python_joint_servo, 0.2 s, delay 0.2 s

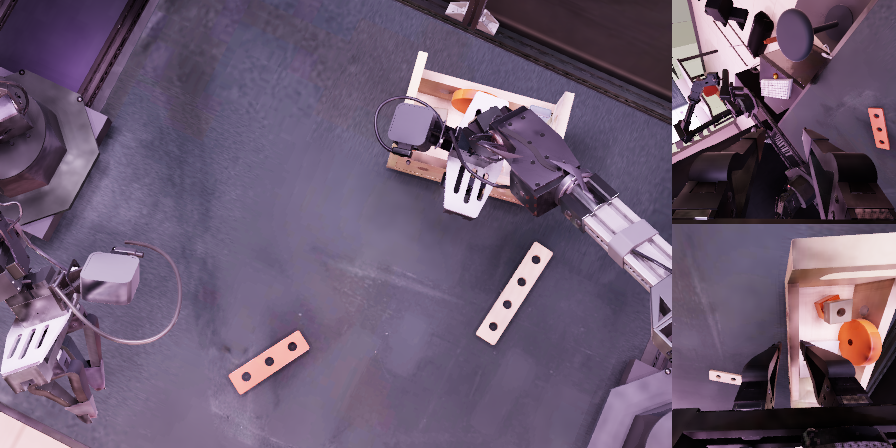R joints -30 20 8 8 54 -43, 212 -73 66, -3 16 -99, 99 15 -1, 25. L joints -37 -30 39 8 29 -80, -216 172 272, -42 -67 -61, 60 29 -74, 35. Camera -109 -52 1212, 16 8 -98, 43 -91 0
right.servo_j([-0.526, 0.349, 0.144, 0.133, 0.944, -0.753])
right.gripper.move(0.025)
left.servo_j([-0.643, -0.524, 0.688, 0.143, 0.507, -1.400])
left.gripper.move(0.035)

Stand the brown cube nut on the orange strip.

right.servo_j([-0.542, 0.318, -0.049, 0.130, 1.162, -0.798])
right.gripper.move(0.041)
left.gripper.move(0.034)
